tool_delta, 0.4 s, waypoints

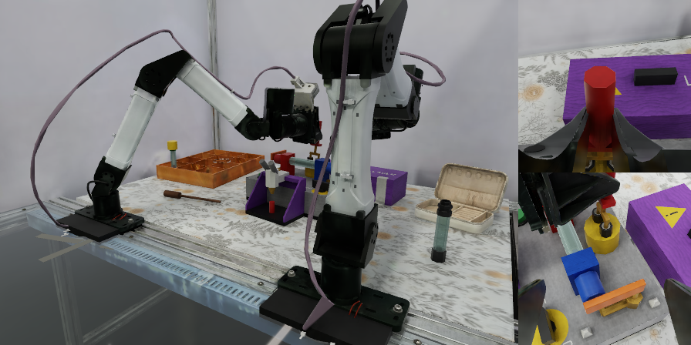R 226 140 890, -44 18 88, 89 1 45, 92. L 167 155 1014, 67 1 74, 74 5 -67, 17. Camera 350, 0 26 97, 100 1 0

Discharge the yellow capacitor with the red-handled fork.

R500500500500500500500 L538485483500499496483
